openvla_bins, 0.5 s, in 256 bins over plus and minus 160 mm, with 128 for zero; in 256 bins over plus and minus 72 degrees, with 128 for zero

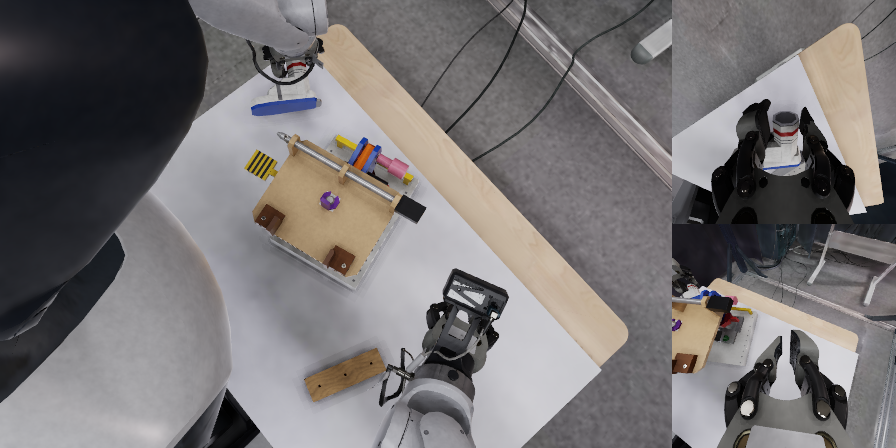R 182 90 873, 36 -66 66, 91 40 -10, 10. L -73 -293 1173, -4 3 100, 98 -17 4, 37. Camera 1115, 0 -26 -96

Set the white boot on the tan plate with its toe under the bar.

128 128 128 128 128 128 17 136 106 39 140 139 159 0
